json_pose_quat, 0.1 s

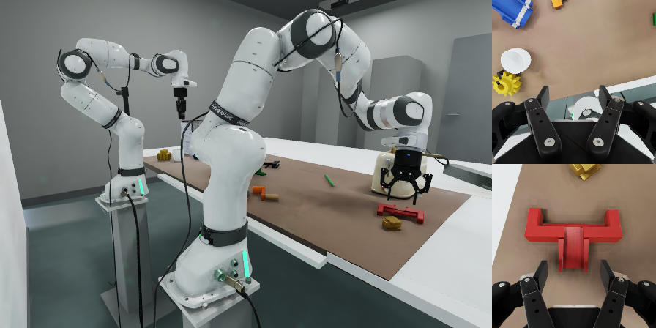R 528 -640 38, -30 -8 -95, -32 95 2, 67. L 280 410 272, -1 0 -100, -26 -97 0, 67. Camera -346 -914 327, 62 75 -22, 77 -64 0
{"right": {"position": [0.528, -0.640, 0.038], "rotation": [0.158, 0.160, -0.974, 0.017], "gripper": 0.067}, "left": {"position": [0.280, 0.410, 0.272], "rotation": [0.001, -0.991, 0.131, 0.004], "gripper": 0.067}}

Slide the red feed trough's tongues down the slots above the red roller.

{"right": {"position": [0.525, -0.641, 0.025], "rotation": [0.150, 0.160, -0.976, 0.021]}, "left": {"gripper": 0.068}}
